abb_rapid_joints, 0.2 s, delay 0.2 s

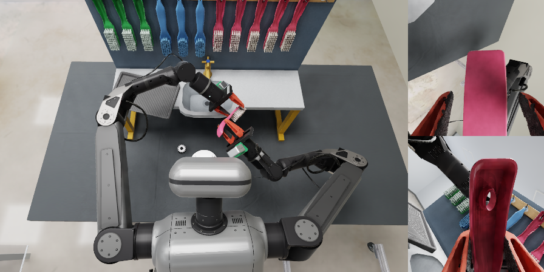R joints 21 129 -25 -137 -54 46, 351 -58 443, 56 71 42, 23 -62 75, 27. L joints -51 171 -102 -51 55 -59, 437 -107 381, -28 -77 -58, 20 -64 74, 58. Camera -17 24 1172, 41 -2 -91, -2 -100 1
T_ROB_R: MoveAbsJ [21.1,129.4,-24.7,-137.5,-54.3,46.5], vmax, fine, tool0;
T_ROB_R: g_MoveTo 27.0;
T_ROB_L: MoveAbsJ [-51.3,171.4,-102.4,-51.2,54.7,-58.7], vmax, fine, tool0;
T_ROB_L: g_MoveTo 58.4;

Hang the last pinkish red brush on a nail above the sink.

T_ROB_R: g_MoveTo 0.0;
T_ROB_L: MoveAbsJ [-52.7,169.4,-103.3,-53.5,57.4,-57.0], vmax, fine, tool0;
T_ROB_L: g_MoveTo 59.1;
